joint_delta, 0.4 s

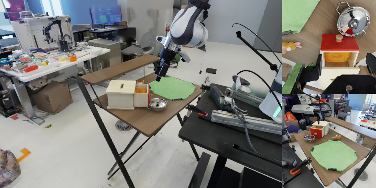R joints 3 17 12 -139 32 175 -52, 552 126 165, 31 19 -93, -55 84 -1, 87. Camera 146 845 529, 50 -71 -50, -82 -58 0

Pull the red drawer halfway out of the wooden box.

R519493481492485492529501
